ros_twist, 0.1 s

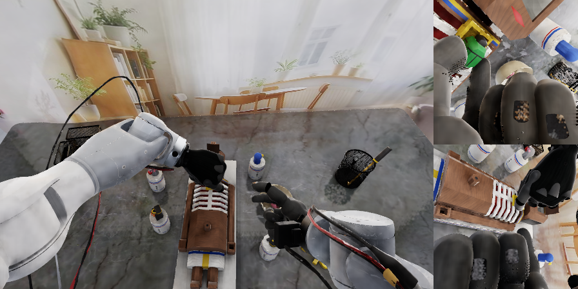R 373 -96 213, 67 74 -1, -15 14 98, 58, tips -35 -114 220, -17 -182 209, -6 -114 116, 1 -118 100, 4 -112 83. L 492 -3 86, 1 0 -100, -7 -100 0, 16, tips -8 155 192, -2 168 183, -14 134 98, -5 130 90, 3 129 80. Camera 98 -12 714, 66 -1 -75, -1 -100 0

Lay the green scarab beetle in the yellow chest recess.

right_twist: {linear: {x: 0.000, y: 0.000, z: 0.000}, angular: {x: 0.00, y: 0.00, z: 0.00}}
right_gripper: {position: 0.060}
right_thumb: {thumb_x: 0.000, thumb_y: 0.000, thumb_z: 0.000}
right_index: {index_x: 0.000, index_y: 0.000, index_z: 0.000}
right_middle: {middle_x: 0.000, middle_y: 0.000, middle_z: 0.000}
right_ring: {ring_x: 0.000, ring_y: 0.000, ring_z: 0.000}
right_little: {little_x: 0.000, little_y: 0.000, little_z: 0.000}
left_twist: {linear: {x: 0.000, y: 0.000, z: 0.000}, angular: {x: 0.00, y: 0.00, z: 0.00}}
left_gripper: {position: 0.032}
left_thumb: {thumb_x: -0.070, thumb_y: -0.058, thumb_z: 0.032}
left_index: {index_x: -0.046, index_y: 0.085, index_z: 0.043}
left_middle: {middle_x: 0.000, middle_y: 0.000, middle_z: 0.000}
left_ring: {ring_x: 0.000, ring_y: 0.000, ring_z: 0.000}
left_little: {little_x: 0.000, little_y: 0.000, little_z: 0.000}
